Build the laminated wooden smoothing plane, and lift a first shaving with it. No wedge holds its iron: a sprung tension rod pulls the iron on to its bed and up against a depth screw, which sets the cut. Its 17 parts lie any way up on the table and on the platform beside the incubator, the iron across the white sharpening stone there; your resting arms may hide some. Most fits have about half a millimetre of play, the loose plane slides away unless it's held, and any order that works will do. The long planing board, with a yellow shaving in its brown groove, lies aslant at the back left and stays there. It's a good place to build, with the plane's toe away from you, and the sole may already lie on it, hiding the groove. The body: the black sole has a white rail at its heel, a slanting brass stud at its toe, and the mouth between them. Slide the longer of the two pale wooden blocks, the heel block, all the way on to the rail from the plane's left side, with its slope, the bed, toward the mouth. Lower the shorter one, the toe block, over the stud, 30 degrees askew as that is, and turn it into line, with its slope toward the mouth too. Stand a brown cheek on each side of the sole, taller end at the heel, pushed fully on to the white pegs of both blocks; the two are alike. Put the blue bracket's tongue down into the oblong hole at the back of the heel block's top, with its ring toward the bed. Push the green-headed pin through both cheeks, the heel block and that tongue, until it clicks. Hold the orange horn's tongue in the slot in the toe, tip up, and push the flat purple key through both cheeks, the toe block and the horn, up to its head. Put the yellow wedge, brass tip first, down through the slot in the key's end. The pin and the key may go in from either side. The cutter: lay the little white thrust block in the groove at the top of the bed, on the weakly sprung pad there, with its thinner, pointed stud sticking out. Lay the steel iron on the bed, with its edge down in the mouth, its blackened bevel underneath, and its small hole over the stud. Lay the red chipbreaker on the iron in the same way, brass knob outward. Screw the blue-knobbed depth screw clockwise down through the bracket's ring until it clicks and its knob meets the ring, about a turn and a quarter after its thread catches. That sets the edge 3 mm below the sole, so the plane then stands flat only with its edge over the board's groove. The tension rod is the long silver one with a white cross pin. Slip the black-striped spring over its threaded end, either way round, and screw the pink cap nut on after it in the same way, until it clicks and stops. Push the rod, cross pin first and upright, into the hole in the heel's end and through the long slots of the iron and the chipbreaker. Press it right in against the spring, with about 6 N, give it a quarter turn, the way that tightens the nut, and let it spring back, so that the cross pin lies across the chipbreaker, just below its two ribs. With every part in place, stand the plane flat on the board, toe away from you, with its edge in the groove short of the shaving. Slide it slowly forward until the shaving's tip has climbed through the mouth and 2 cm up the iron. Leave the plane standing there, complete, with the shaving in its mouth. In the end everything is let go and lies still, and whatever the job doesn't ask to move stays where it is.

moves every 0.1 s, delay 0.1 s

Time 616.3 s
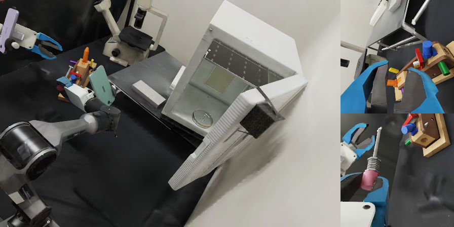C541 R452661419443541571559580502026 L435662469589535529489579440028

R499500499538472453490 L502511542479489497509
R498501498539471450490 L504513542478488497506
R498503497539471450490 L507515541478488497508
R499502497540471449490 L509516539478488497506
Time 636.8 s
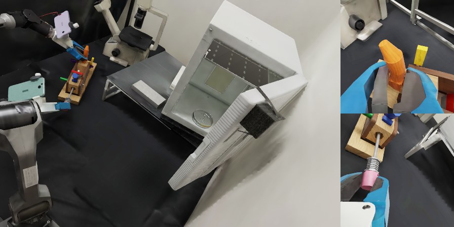C541 R456702432540546579576435500026 L456691517579550534538504407022

R495497512 L501501495
R495497512 L501501494
R495497511 L502501494
R494496511 L502501494
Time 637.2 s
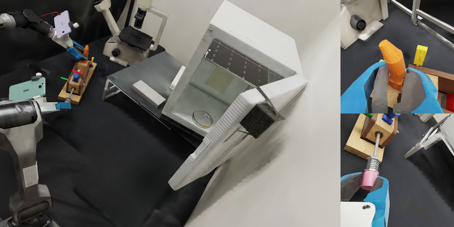C541 R457702432540546579576435500026 L456691517579550535538504408022

R494496511 L502501493
R494496511 L502501493
R494496511 L502501493
R494496510 L502501493
R494496510 L502501493
R494496510 L502501493
R494496510 L502501493
R495496509 L502501493
R495496508 L502501493
R496496506 L502501493
R497496504500498501490 L502501493
R498496503 L502501493
R498496501 L502501493
R499496499 L502501493
R499497498500498500490 L502501494
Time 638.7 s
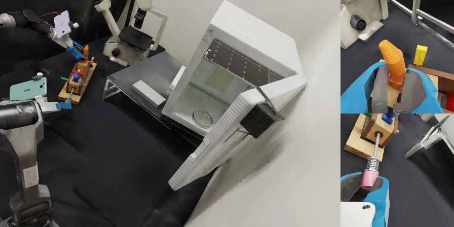C541 R457702432539547579577436501026 L456691517579550534538504407022

R499497498 L501501496
R499497500 L501500497
R499497501500498500490
R498497501
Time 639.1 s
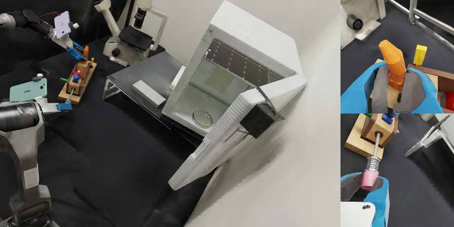C541 R458702431538548579577436501026 L456691515580550533536503407022

R498497502
R498497502
R498497502
R498497502
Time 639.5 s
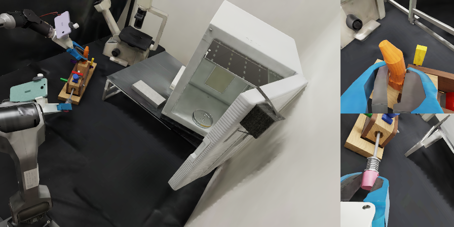C541 R458702430538548579577436502026 L456691515580550533536503407022

R498498502
R497498502
R497498502
R498498502500500501490
R498498501
R498499501499500504490
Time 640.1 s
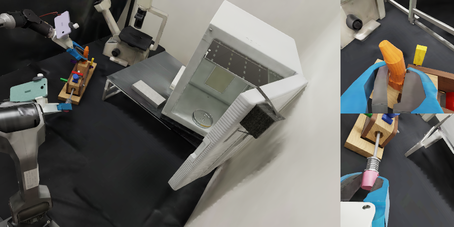C541 R458701430538548579577436502026 L456691515580550533536503407022

R498499500498501506490
R498500500498501507490
R498501499498501506490
R499501499497501503490
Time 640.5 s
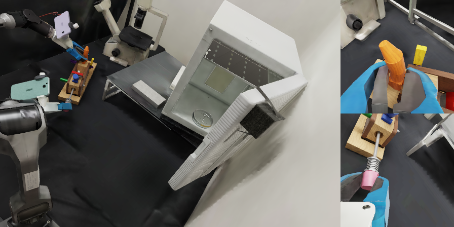C541 R458701430536551578580440503026 L456691515580550533536503407022

R499502499497501501490
R500502499497501497490
R500503499497501495490
R501503499497501493490
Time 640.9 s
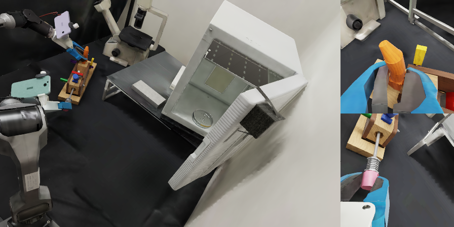C541 R457700430536553577580440504026 L456691515580550533536503407022

R501504500497501493490
R500505500498501494490
R500505499498501495490
R500506499498501497490
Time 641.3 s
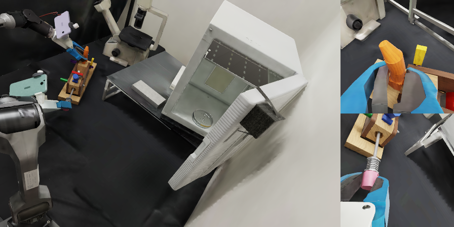C541 R457700430540551576576435504026 L456691515580550533536503407022

R500506500
R500506500
R501506500
R501506500
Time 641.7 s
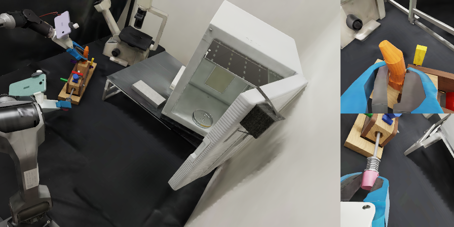C541 R457700430541551576575434504026 L456691515580550533536503407022

R500506500
R500506500
R500506500
R500506499
R500506498
R501506496
R501506495
R501506492500500499490
R501506490501499499490
R502505489
R503504488502500500490
R504503489 L499500502
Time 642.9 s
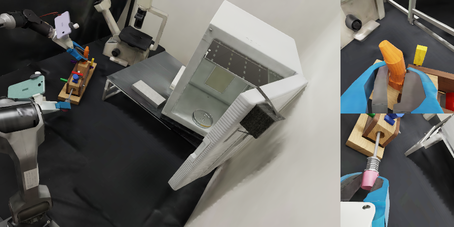C541 R457701429540550577574433505026 L457691515580550533536503407022

R504502490502501500490 L499500502
R504501492
R504501493
R504501494
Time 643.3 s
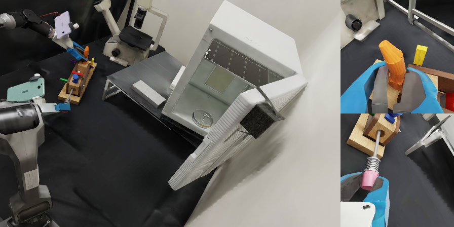C541 R457701428539549578575434504026 L457691515580550533536503407022

R504501494
R504501495
R503501496
R503501498
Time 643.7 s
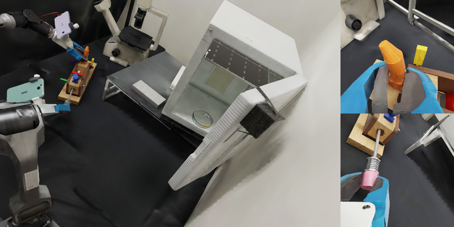C541 R457701427540548578575433503026 L457691515580550533536503407022

R502501499
R502501499
R502501499
hold
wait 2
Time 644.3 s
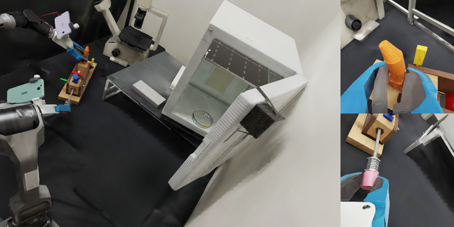C541 R458701427540548578574433503026 L457691515580550533536503407022

hold
R500501500
R500501501
R499502502
R499502504499501500490
R499501506
R499501507
R500501508
R500502509
R500502509
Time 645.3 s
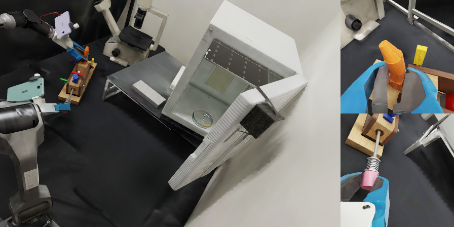C541 R457701428541548578574433502026 L457691515580550533536503407022

R500502509
R499502509
R498502510
R498502510
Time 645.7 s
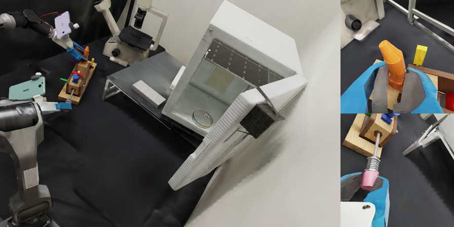C541 R458701430542548577574433502026 L457691515580550533536503407022

R500500500500500500490
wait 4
R499500501
hold
R498500501
R497500501
R498500502
R498500503501500500490
R499499503502500500490
R499499503504500500490
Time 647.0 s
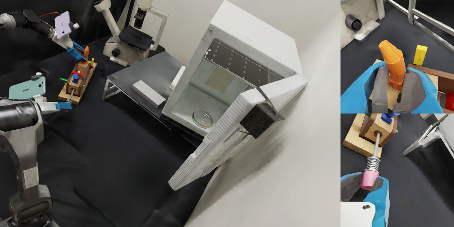C541 R458701430542548577575434501026 L457691515580550533536503407022

R499498503505500500490
R499497503505500499490
R499496503505500499490
R499495503506500499490
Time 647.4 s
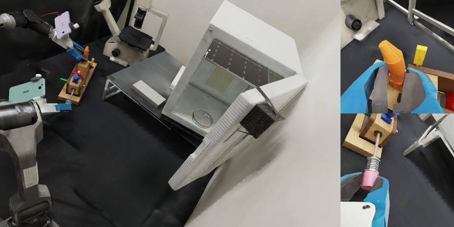C541 R458702430541546579575434499026 L457691515580550533536503407022

R499494503505500500490
R499493504505500500490
R499493505503501499490
R500493506501501499490
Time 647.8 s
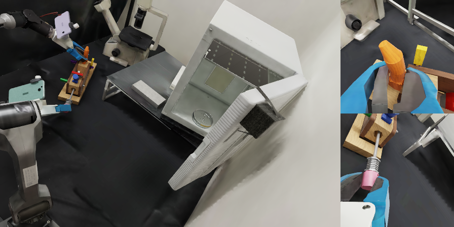C541 R458702430541544580575434498026 L457691515580550533536503407022

R500492507
R499493507499500499490
R500500500
hold
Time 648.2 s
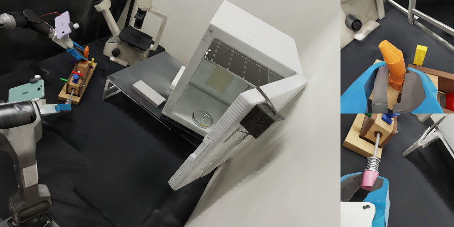C541 R458702430542544579574433499026 L457691515580550533536503407022

hold
hold
hold
R499499500500500499490
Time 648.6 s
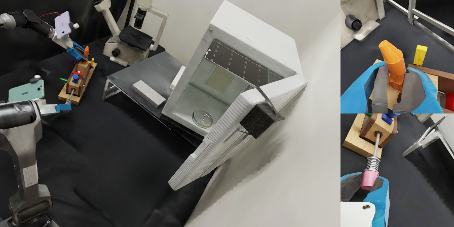C541 R458702430542544579574433499026 L457691515580550533536503407022

R499499499500500497490
R499499498500500494490
R500498498500500492490
R500498498499500492490
R500498499499500493490
R499498500499501495490
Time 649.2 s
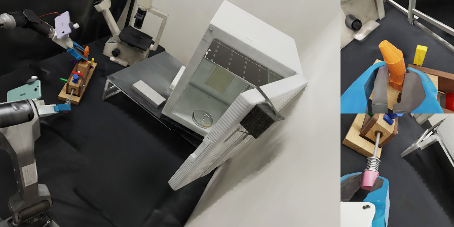C541 R458702430544541580569427500026 L457691515580550533536503407022

R500499500500501497490
hold
hold
hold
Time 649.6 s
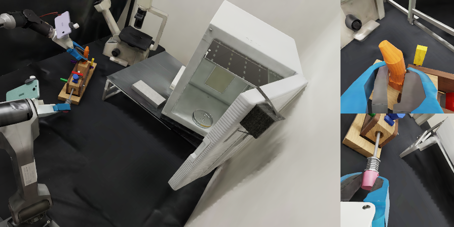C541 R458702430545541580567426500026 L457691515580550533536503407022

hold
hold
hold
hold
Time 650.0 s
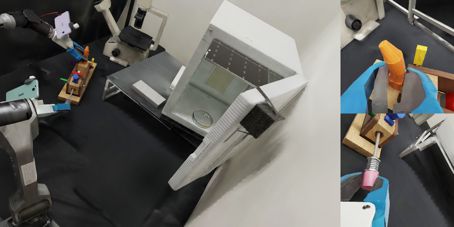C541 R458702430545540579567425500026 L457691515580550533536503407022

hold
R501499501
hold
R501499503
R500499504
R499499505
R500499506
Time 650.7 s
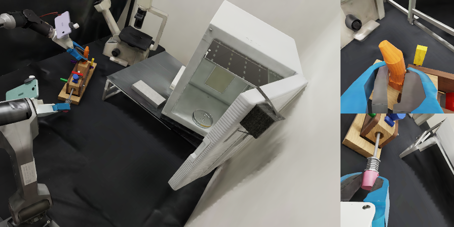C541 R457701430546540579566425500026 L457691515580550533536503407022

R500499507
R500500500
hold
hold
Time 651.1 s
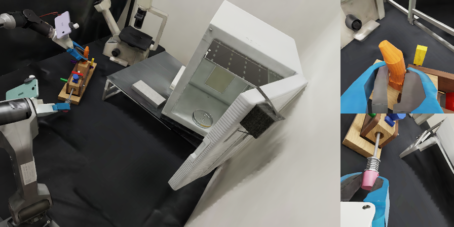C541 R457702430546541579567425500026 L457691515580550533536503407022

hold
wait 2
R501500499499500500490
hold
R501500499498500501490
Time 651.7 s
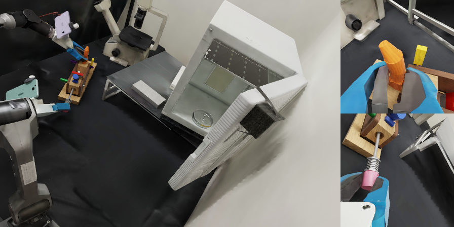C541 R457702430546540579567425500026 L457691515580550533536503407022

R501500499497500503490
R501500500497500504490
R500501500497501504490
R500502501496501504490
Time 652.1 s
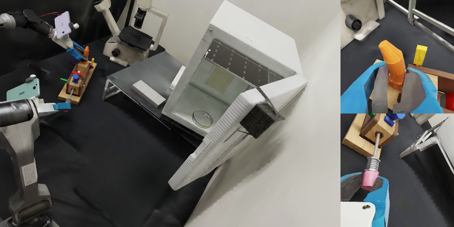C541 R458701430545543579567426501026 L457691515580550533536503407022

R498503502496500504490
R497503502496500504490
R497503502497500503490
R496503501498500503490
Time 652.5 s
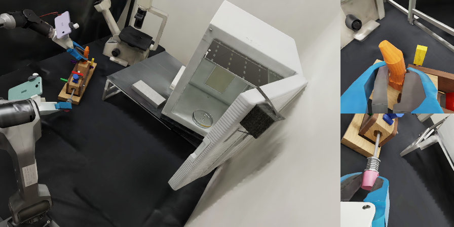C541 R458701430545546577569427503026 L457691515580550533536503407022

R496503500
R496503500
R497503500
R497503500
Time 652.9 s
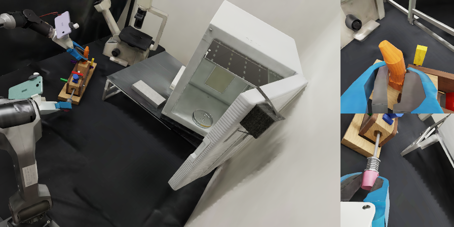C541 R458701430544547577570429503026 L457691515580550533536503407022

R497503500
R498502500
R498502500
R499502500
R499502500
R499502500
R499502499
R499502500
R499502500
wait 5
R498501501
R498501502
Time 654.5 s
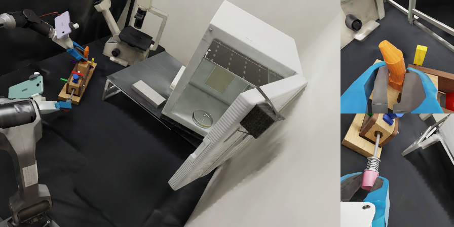C541 R458701431544547576571429503026 L457691515580550533536503407022

R498501504
R499501505
R500501505
R501500506500500499490
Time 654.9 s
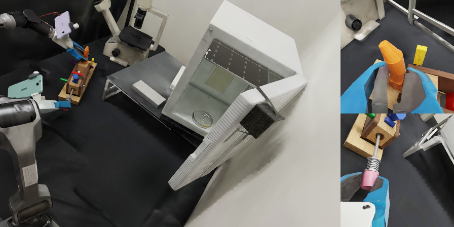C541 R457701432543547577571430503026 L457691515580550533536503407022

R500500507
R500501507
R500501508
R500501508501499499490
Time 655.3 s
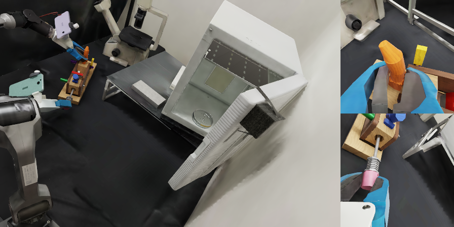C541 R457701434544547576571430503026 L457691515580550533536503407022

R500500508
R499500508
R499500508
R499500508
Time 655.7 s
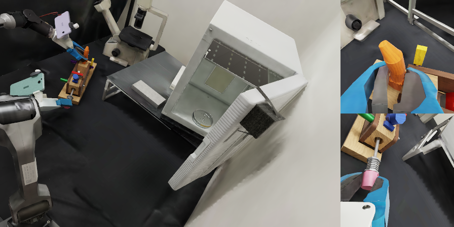C541 R457701436544547577571429503026 L457691515580550533536503407022

R499500508
R499500508
R499500509
R499499509501499499490
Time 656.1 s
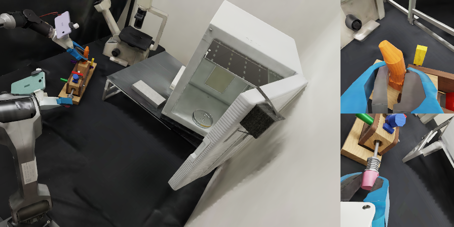C541 R457701438544547577571429503026 L457691515580550533536503407022

R499499509
R499499508
R499499508
R499499509
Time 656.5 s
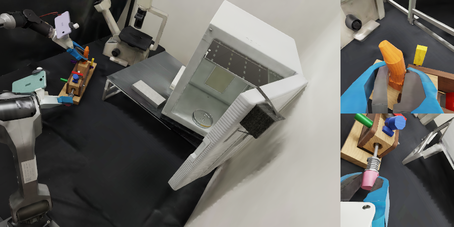C541 R457701440543547577571429503026 L457691515580550533536503407022

R499499509
R499499509
R499499509
R499499509501499499490
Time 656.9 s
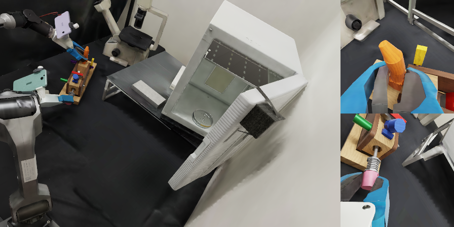C541 R457702442543547577571429503026 L457691515580550533536503407022

R498499509
R498498508
R498498508
R498498507
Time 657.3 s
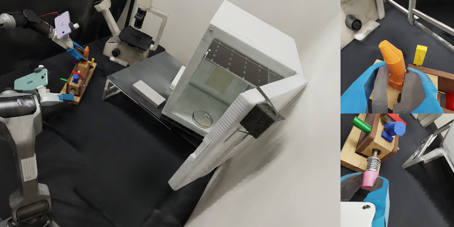C541 R457702444543546577571429503026 L457691515580550533536503407022

R498498506
R498498505
R498498504
R498499503
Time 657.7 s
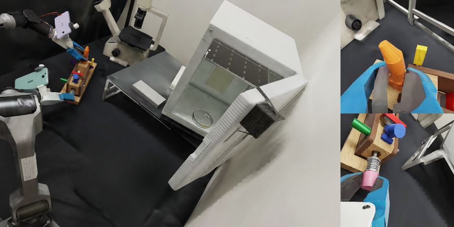C541 R457702445543546577570429503026 L457691515580550533536503407022

R498498502
R498498502
R498499502
R499499502
R499499501
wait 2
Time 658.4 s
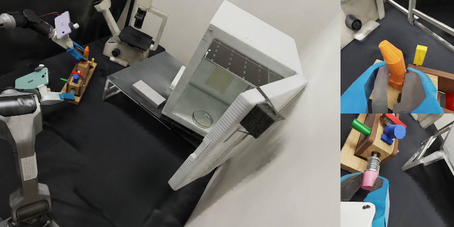C541 R457702445543546578570429503026 L457691515580550533536503407022

hold
R500498501502500502490
R501497501503501503490
R502496501503501504490
R502494500503501504490
R503494500503500503490
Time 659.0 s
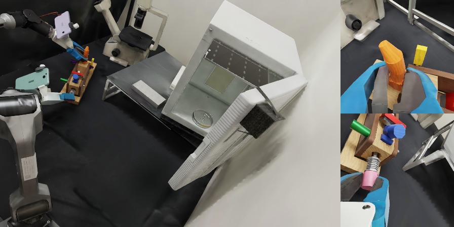C541 R457702446542546578572431501026 L457691515580550533536503407022

R502494499
R503493499
R502493499
R502493499
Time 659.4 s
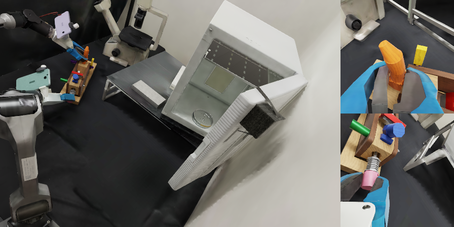C541 R457702446541546579573432501026 L457691515580550533536503407022

R502493500
R502495500
R502497500
R502498500
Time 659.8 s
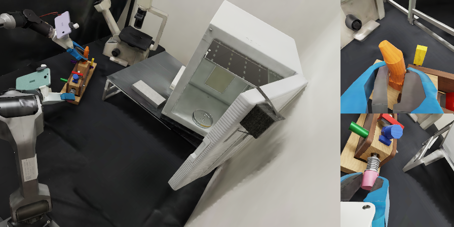C541 R457701446541546579574433501026 L457691515580550533536503407022

R502498500
R502498500
R502499500
R502499500
R502499500
R502499500
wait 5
R501499502
R501499503
R500499504
R499499505
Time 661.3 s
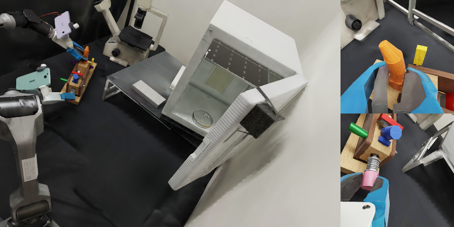C541 R457701446541545579573432501026 L457691515580550533536503407022

R499500506
R499500506
R498501505
R499501505
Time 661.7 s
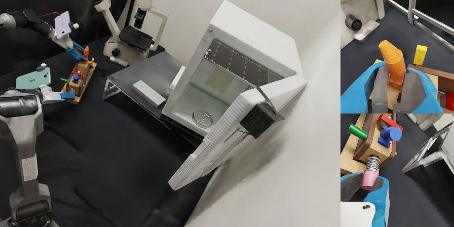C541 R457701447541545579573432501026 L457691515580550533536503407022

R499502504
R499503504
R499503504
R499504504
R499504505
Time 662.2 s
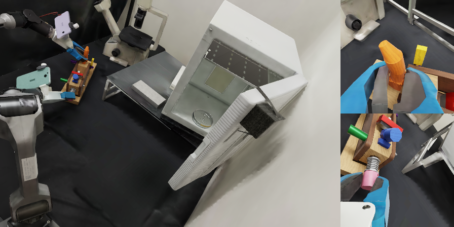C541 R457701447541545579573432500026 L457691515580550533536503407022

R499504505
R499503506
R499502506498500500490
R499501507
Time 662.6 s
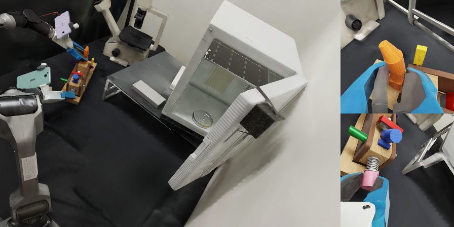C541 R457701448541545579573432500026 L457691515580550533536503407022

R499500507497500500490
R499500506
R499500506
R499501506
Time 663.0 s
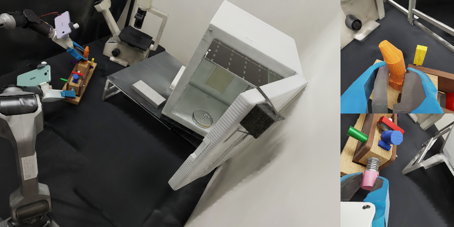C541 R457701449542546578573431502026 L457691515580550533536503407022

R499501506
R499501506
R499501506
R499501504
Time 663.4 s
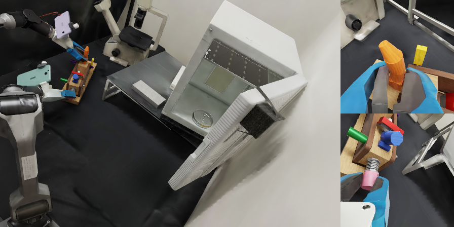C541 R457701449542547578573432502026 L457691515580550533536503407022

R499501503
hold
hold
hold
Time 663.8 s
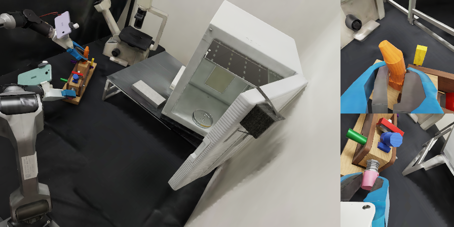C541 R457701450542547578573432502026 L457691515580550533536503407022

hold
R499500502 L500500499
R499500504 L500500498
R499500506 L500501498
R499500507 L501501496
R499500507 L501501495
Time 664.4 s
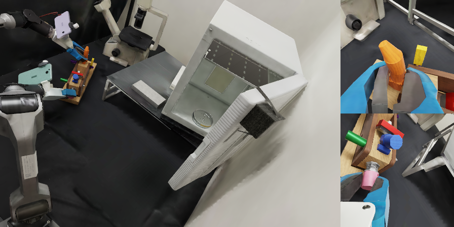C541 R457701452542547578573432502026 L457691515580550533536503407022

R499499507499500501490 L501501494
R499499505 L502501494
R499500504 L503502494
R498500503 L503501494
